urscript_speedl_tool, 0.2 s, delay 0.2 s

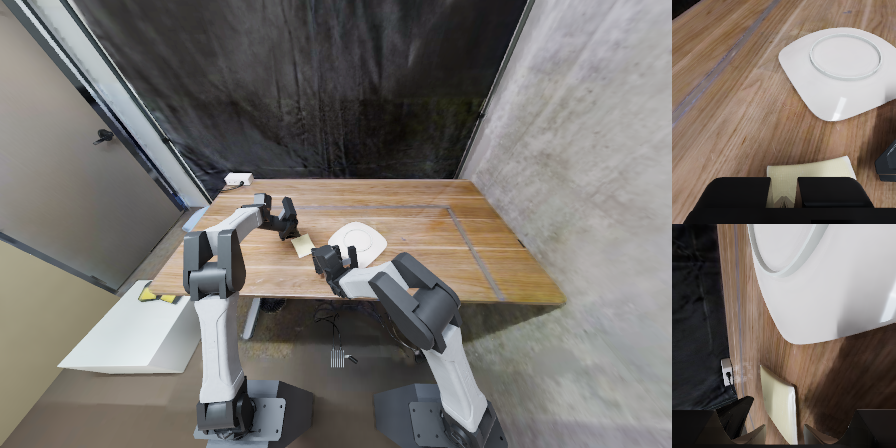R -101 617 425, -24 47 85, 13 88 -46, 36. L -174 607 514, 71 62 34, 37 8 -93, 0. Camera 650, -1 72 69, 100 2 0

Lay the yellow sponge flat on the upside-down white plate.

speedl(in_tool([-0.001, -0.001, 0.005, 0.00, 0.00, 0.00]), a=5) # right
rq_move(134) # right
speedl(in_tool([0.002, 0.002, 0.000, -0.01, -0.02, -0.01]), a=5) # left
rq_move(255) # left
